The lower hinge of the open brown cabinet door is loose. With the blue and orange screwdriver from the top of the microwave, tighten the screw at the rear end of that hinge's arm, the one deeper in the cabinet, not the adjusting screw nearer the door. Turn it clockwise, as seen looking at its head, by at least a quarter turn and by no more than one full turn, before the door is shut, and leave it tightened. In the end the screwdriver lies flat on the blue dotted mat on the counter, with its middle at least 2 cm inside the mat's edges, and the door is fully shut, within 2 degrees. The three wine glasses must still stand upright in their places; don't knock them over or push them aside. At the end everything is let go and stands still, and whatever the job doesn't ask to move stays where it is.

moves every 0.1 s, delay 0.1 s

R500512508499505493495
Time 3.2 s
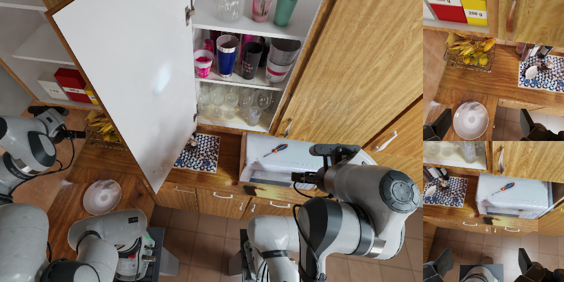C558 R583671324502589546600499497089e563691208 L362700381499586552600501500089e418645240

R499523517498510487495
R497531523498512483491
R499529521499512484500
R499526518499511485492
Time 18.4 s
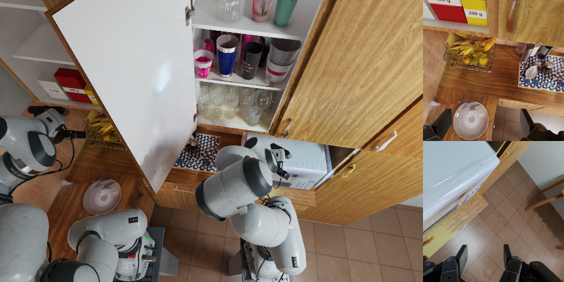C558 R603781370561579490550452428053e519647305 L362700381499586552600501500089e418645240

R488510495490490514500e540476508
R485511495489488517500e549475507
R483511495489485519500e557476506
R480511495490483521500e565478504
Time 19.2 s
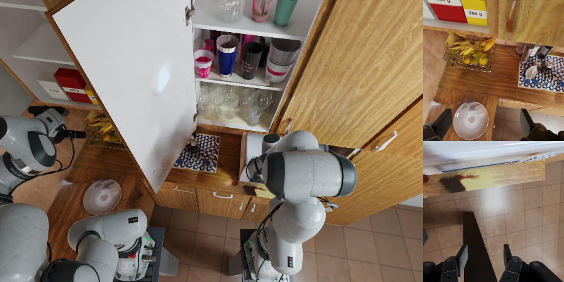C558 R586790365517597484595479477053e567632308 L362700381499586552600501500089e418645240

R473505498501476525500e582511485
R473504500503476525500e579519482
R473502501506477524500e574526479
R474500503508478522500e568532477
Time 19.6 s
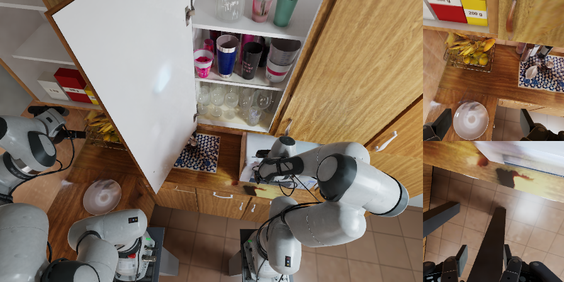C558 R574792365485598486598516514053e600637301 L362700381499586552600501500089e418645240

R475498504511479521500e560536475
R476497504512480519500e553539475
R478495505513483516500e544540476
R480494505512485514500e536538478
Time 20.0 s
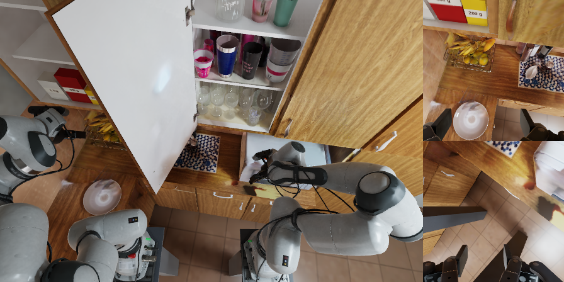C558 R562791367460591493579538547053e625652292 L362700381499586552600501500089e418645240

R483495505511488512500e528534482
R487496505509491509500e520528486
R491496504507493506500e514521489
R495497502504496503500e508512493
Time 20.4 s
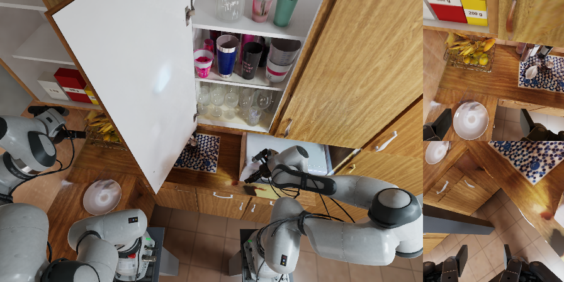C558 R555789368446584499563542565053e636665285 L362700381499586552600501500089e418645240

Re502504496
hold
hold
hold
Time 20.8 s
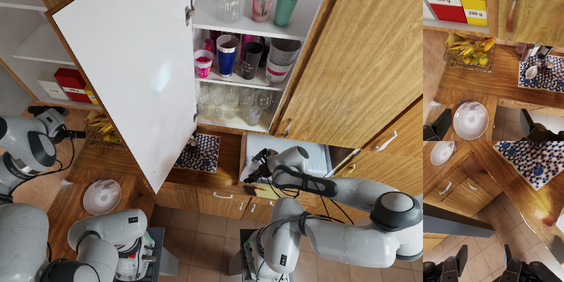C558 R554788369445583499561541568053e638669283 L362700381499586552600501500089e418645240

hold
R511507509506497503500
R522514517512494505500
R521514515510495506500
R518513513509495505500
R520513517511493505500
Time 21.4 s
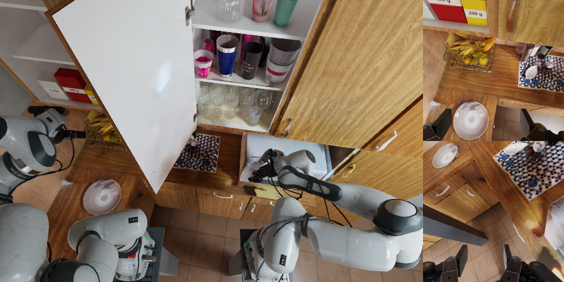C558 R561793374439579506554535577053e643678280 L362700381499586552600501500089e418645240

R519513515510495505500
R518512514509495506500
R522510516512494505500
R521510516509495505500
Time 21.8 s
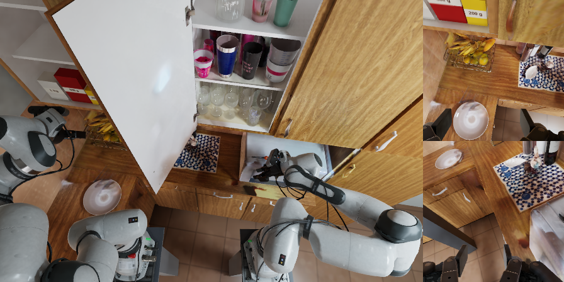C558 R570798381433573513545525586053e646691276 L362700381499586552600501500089e418645240

R519509516509495506500
R523506518511494506500
R524505517510496506500
R524503516509496506500
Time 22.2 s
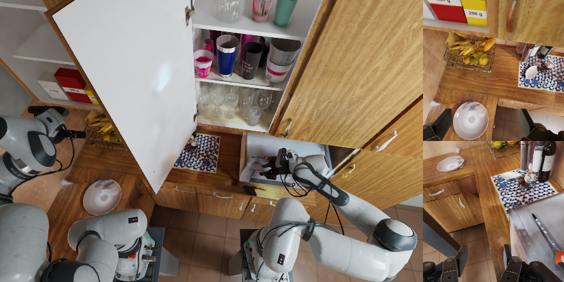C558 R580801388427565518537515592053e648704272 L362700381499586552600501500089e418645240

R523500518510495506500
R527500521510495506500
R527500521510496507500e502512514
R526498520510496506500e503504518
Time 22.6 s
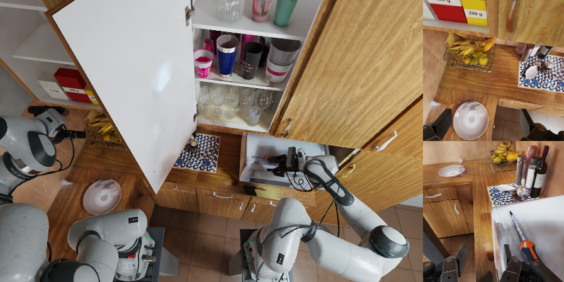C558 R590802396420556523530504595053e648716271 L362700381499586552600501500089e418645240

R526497520509495505500
R517498513505497504500
R513500510505498505500e502501514
R513499509506498503500e502493515
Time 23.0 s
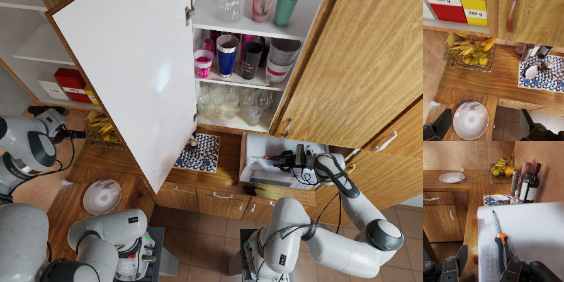C558 R599801403415547525526495597053e648719278 L362700381499586552600501500089e418645240

R515498511504498502500
R510499510503498502500
R507501506504499503500e501496513
R507500503503499503500e501490512
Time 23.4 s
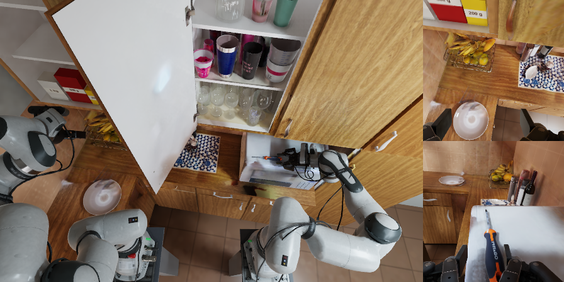C558 R604800407413543526524490597053e649717283 L362700381499586552600501500089e418645240

R506499504502498501500
R505499506
R505501505502500502500e500496510
R506500503503499502500e500493510
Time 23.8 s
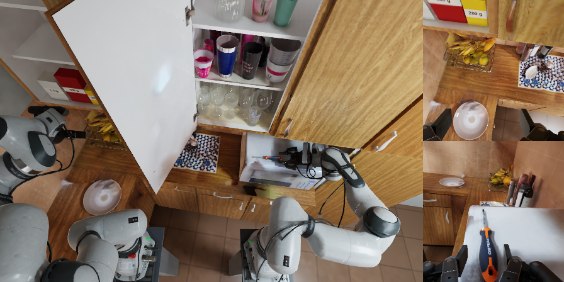C558 R607800408412540526523488597053e649715287 L362700381499586552600501500089e418645240

R504500502
R501500502
hold
hold
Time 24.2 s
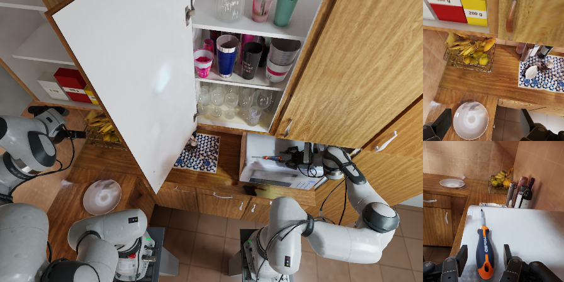C558 R608800409412539525521486597053e649713289 L362700381499586552600501500089e418645240

hold
hold
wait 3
R496506502
R493511503
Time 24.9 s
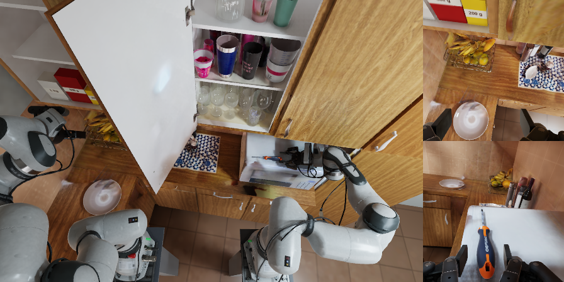C558 R608800409411539525522486597053e649714289 L362700381499586552600501500089e418645240

R490515504
R492514504e500496512
R493512503e500492512
R494509502500501500500
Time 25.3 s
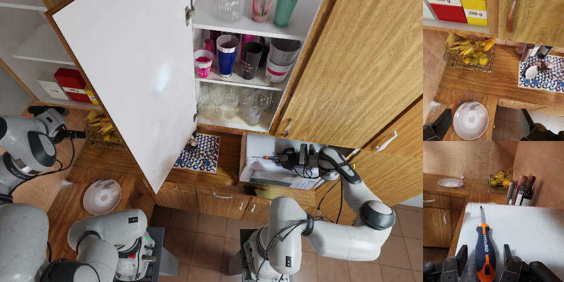C558 R604806411411538526522486597053e649716292 L362700381499586552600501500089e418645240

R495507501
R498504499500501500460e500496503
R500502499500500499460e500494504
R500502499500499499460
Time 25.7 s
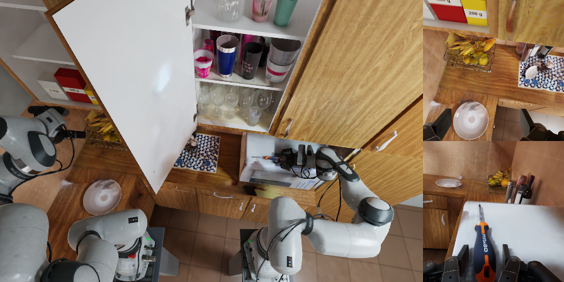C558 R602807411411538527523486596045e649715294 L362700381499586552600501500089e418645240

R500502500500499499460
R501502498500500500470
R502502498500500500472
R501502499500500500472
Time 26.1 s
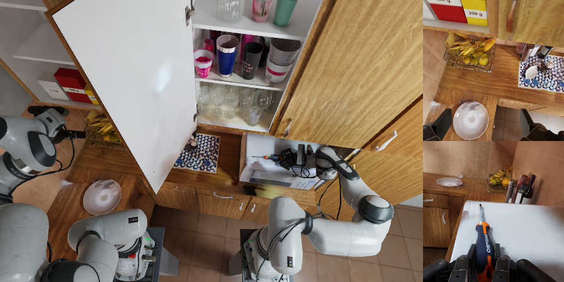C558 R602808411411538526523486596029e649714295 L362700381499586552600501500089e418645240

R501502499500500500472
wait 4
R500495499
R500488499
R500488499
R499491500e500490501
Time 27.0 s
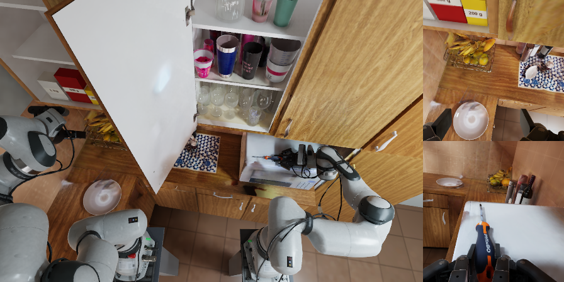C558 R603806411412538526523486596029e649713294 L362700381499586552600501500089e418645240

R498497501e500494503
R498497502
R499496502
R500495501
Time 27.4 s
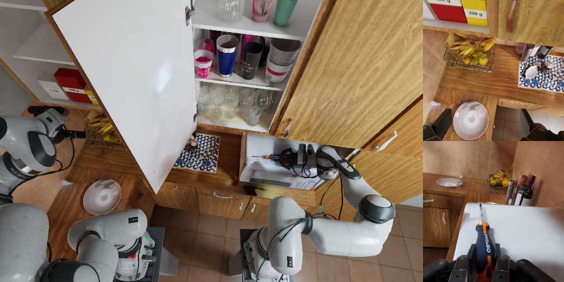C558 R602806411412539526523486596029e649711295 L362700381499586552600501500089e418645240

R500496500
R499498500
hold
hold
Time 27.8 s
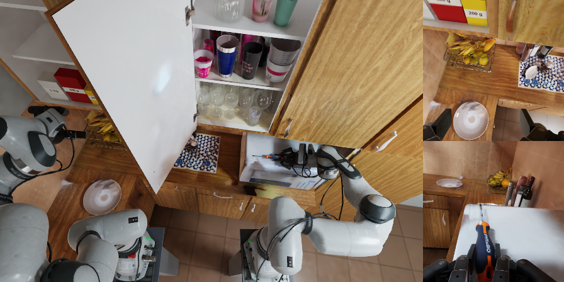C558 R602805411411538526523486596029e649710294 L362700381499586552600501500089e418645240

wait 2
R488488491505501501490
R475477482511502503490
R468475480513504505490
R471480486513505505490
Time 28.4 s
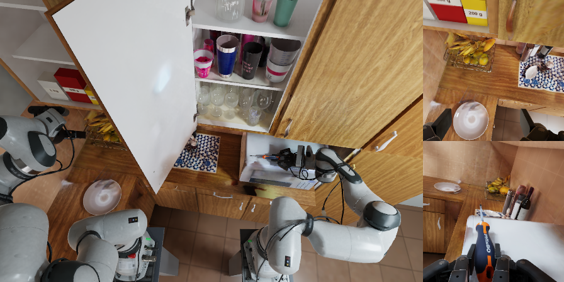C558 R596799407411533531525477594029e649710287 L362700381499586552600501500089e418645240

R474487496512503504490
R472487498508502502490e499500490
R472484497506501500490e499492493
R470481495505502500490
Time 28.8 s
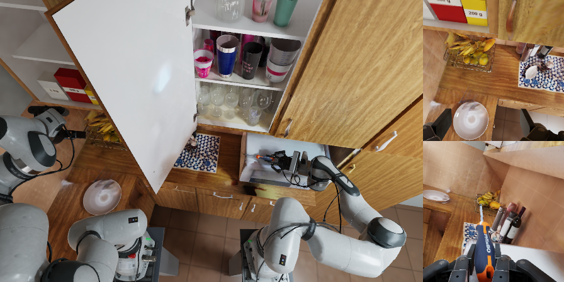C558 R584792404411522539530465589029e649714276 L362700381499586552600501500089e418645240

R481488497503501500490
R475485496501501499490
R462477498499500496490
R448468499498501494490e501471508
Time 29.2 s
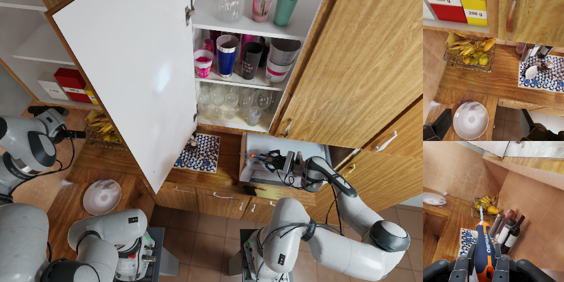C558 R573785402411521541531462587029e648710274 L362700381499586552600501500089e418645240

R452468499499501494490
R461465504502502495490
R465462509505503495490
R468457513508504495490
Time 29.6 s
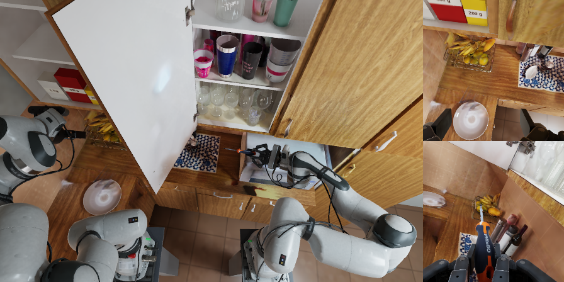C558 R553770403414528543529458586029e648701277 L362700381499586552600501500089e418645240

R472456515510503495490
R478454520513504495490
R481452522515505496490
R481451523516505496490
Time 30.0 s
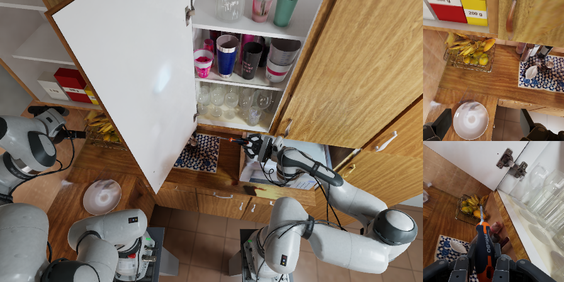C558 R542750409419526552530442576029e649699283 L362700381499586552600501500089e418645240

R481451522516504496490
R481453525515504495490
R481455527514504496490
R488474525508503498490
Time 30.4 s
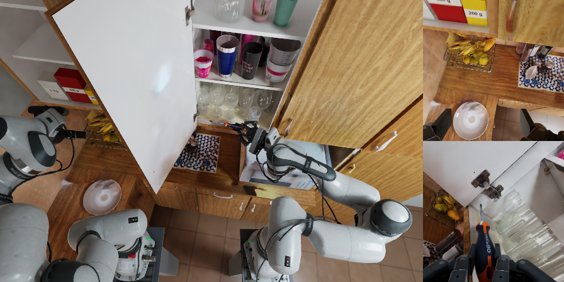C558 R534730419424518562530424558029e648699293 L362700381499586552600501500089e418645240

R495493520
R501502514
R500499509
R498498508
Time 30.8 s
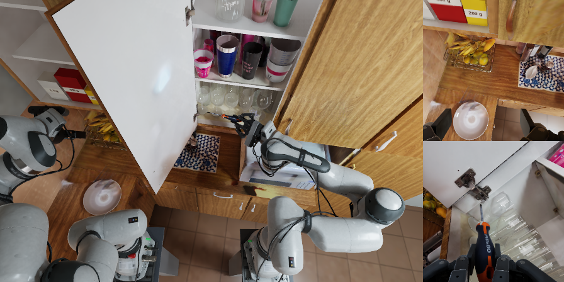C558 R532726426425516564530422554029e647698303 L362700381499586552600501500089e418645240

R498498509
R498498509
R498498509501500500490
R498498508
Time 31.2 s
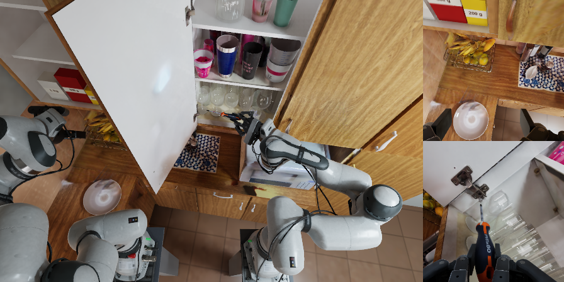C558 R531726429425516564530421554029e646698306 L362700381499586552600501500089e418645240

R499498506
R500498503
hold
hold
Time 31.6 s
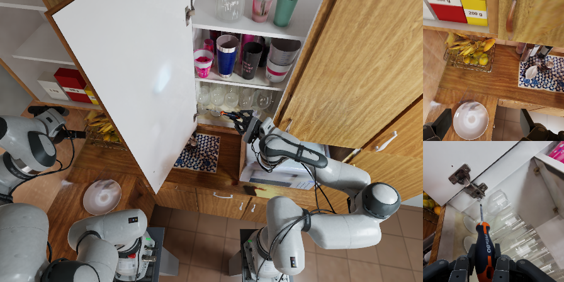C558 R530726430425516564529421554029e646698307 L362700381499586552600501500089e418645240

R499496501507499496490
R497494501513498492490
R495494501515498492490
R495495501515498492490
R495494502515497492490
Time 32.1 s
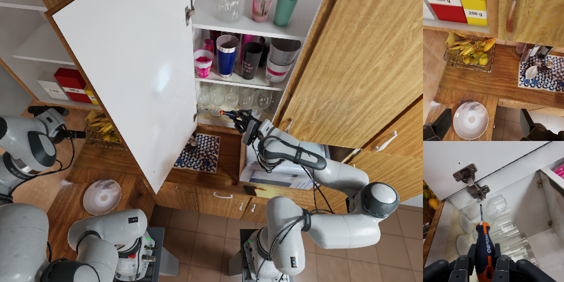C558 R529723430425513565519410539029e646700308 L362700381499586552600501500089e418645240

R496494502515497492490
R496494502515498492490
R495495501515498492490e499506506
R495495501514498491490
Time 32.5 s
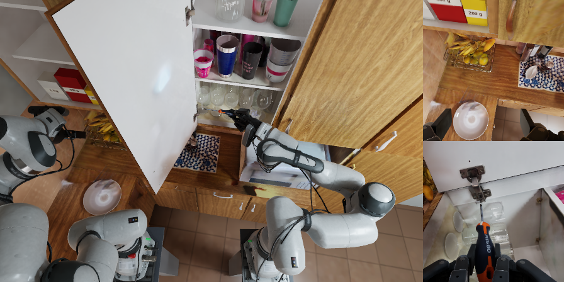C558 R527721430424507564506402518029e646705309 L362700381499586552600501500089e418645240

R495496502514497491490
R496495503514498491490
R496494501515498492490
R496495501515498492490
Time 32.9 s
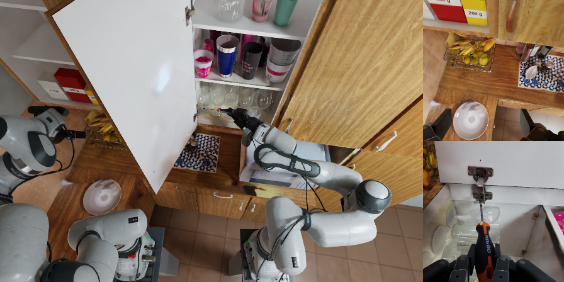C558 R526718431422504563492400496029e646707311 L362700381499586552600501500089e418645240

R495495501514497492490
R495495502514497491490
R496494502515498491490e498511507
R497497501508499495490
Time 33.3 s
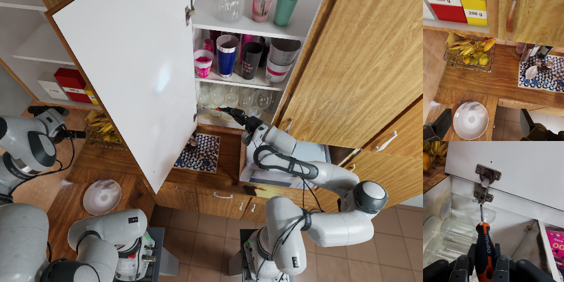C558 R524716431420501561479406474029e645711312 L362700381499586552600501500089e418645240

R498501501
hold
hold
hold
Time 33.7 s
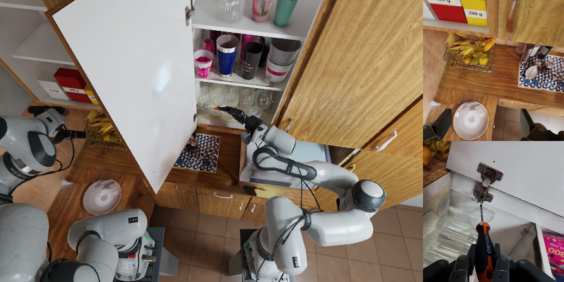C558 R523715431420500560477407470029e645712313 L362700381499586552600501500089e418645240

hold
R496502502e498500506
R493503504e496497511
R494502504
R495502504
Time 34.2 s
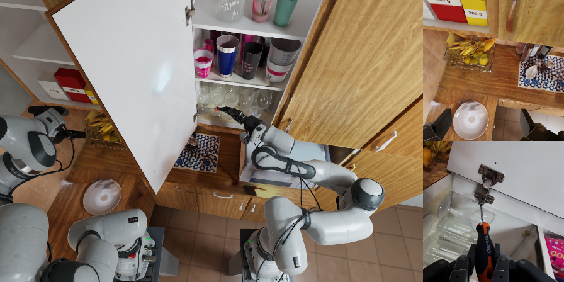C558 R522716432420500560477407470029e644711315 L362700381499586552600501500089e418645240

R496502504
R497501502
R496500502e495486512
R496500501e494482512
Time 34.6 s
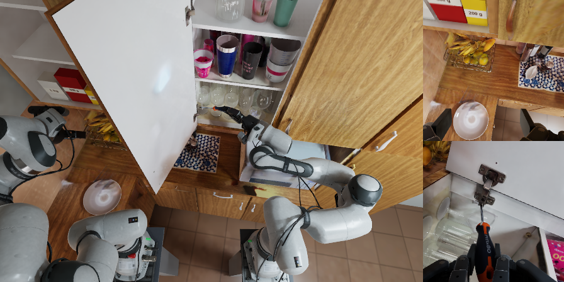C558 R520717432420500560477407470029e643709318 L362700381499586552600501500089e418645240

R494500501
R494499503
R497500500
R496500499
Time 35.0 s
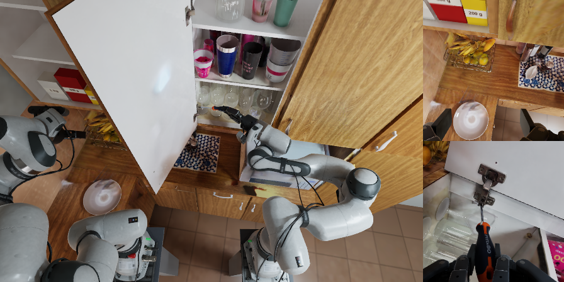C558 R519717433420500560477407470029e642704321 L362700381499586552600501500089e418645240

R497500499
R497500500
R497500500
R497500500
R497500500
R497500500
R497500500
R497500500
R497500500
R497500500
R497500500
R497503500494501504490
R498505500487503508490
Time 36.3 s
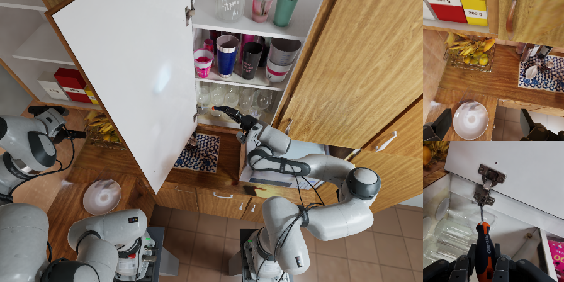C558 R519717433421500561478407472029e641703322 L362700381499586552600501500089e418645240

R498505499486504509490
R498505499486503509490
R498505499485503510490
R498505499485502510490
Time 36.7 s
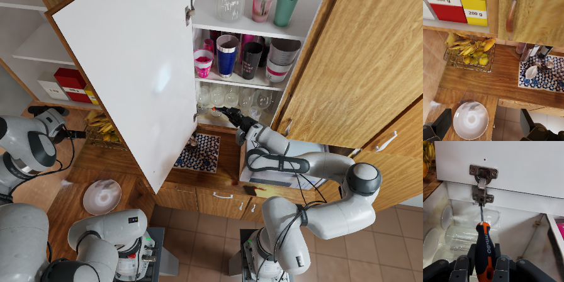C558 R519719433424503565491401494029e640697323 L362700381499586552600501500089e418645240

R497504499486502509490e500497500
R497505499486502509490
R497505499485502509490
R497505499485501510490
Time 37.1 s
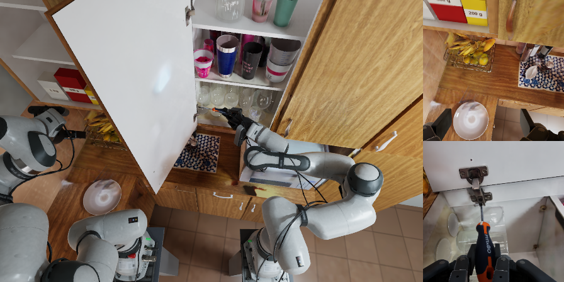C558 R520722433426507567505401516029e640695323 L362700381499586552600501500089e418645240

R497504499485501509490e501500498
R497504499485501509490
R497504499485500509490
R497505500486500510490
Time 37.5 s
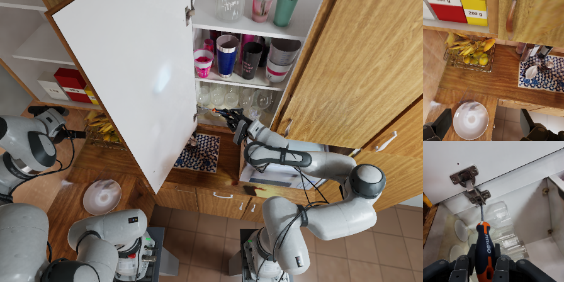C558 R520724433427512567520410538029e640694322 L362700381499586552600501500089e418645240

R497504499485500509490
R497503498485500509490
R497501498484501507490
R496500497484501506490
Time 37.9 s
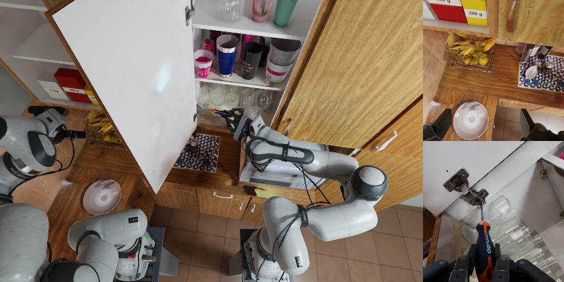C558 R520726433426517565532424557029e640692320 L362700381499586552600501500089e418645240

R496499496484501506490
R496500497484501507490
R497500497484501507490
R497499497484501506490
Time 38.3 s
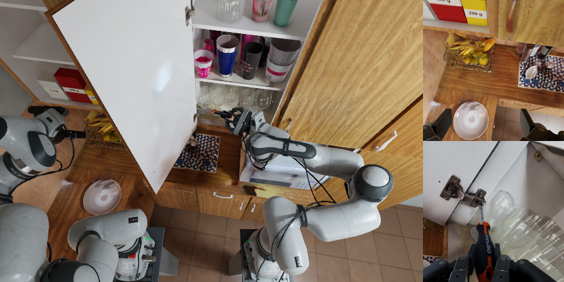C558 R520727432426525562541444572029e639684319 L362700381499586552600501500089e418645240

R497499497484501506490
R497500497484501507490
R497501497484501508490
R497500497484501507490
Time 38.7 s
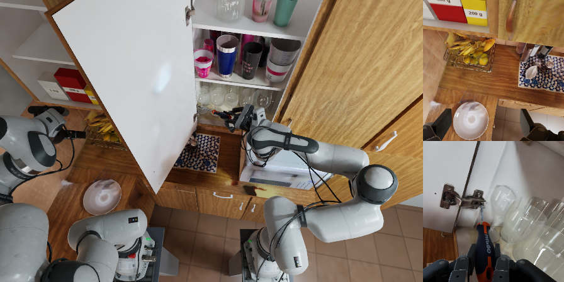C558 R519727431425532558548467581029e637677316 L362700381499586552600501500089e418645240

R497500497484501507490
R497500497484501507490
R497500497485501508490
R497500497485501508490
